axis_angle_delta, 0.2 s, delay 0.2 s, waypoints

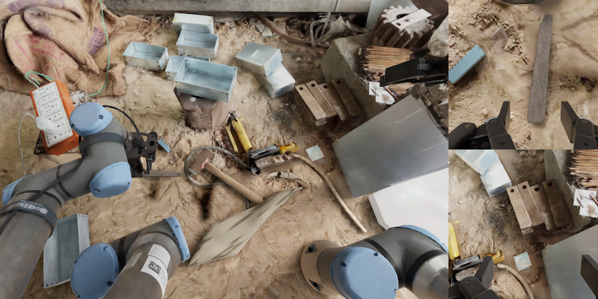R 372 -358 419, 48 2 -88, 1 -100 -1, 87. L 307 289 89, 3 -1 -100, -100 -5 -3, 54. Camera 71 -2 761, 40 2 -92, 1 -100 -2

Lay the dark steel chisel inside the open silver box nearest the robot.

left position: -0.4 -0.4 -1.9; rotation: 0.00 0.25 -0.97 5.3; gripper: 5.5
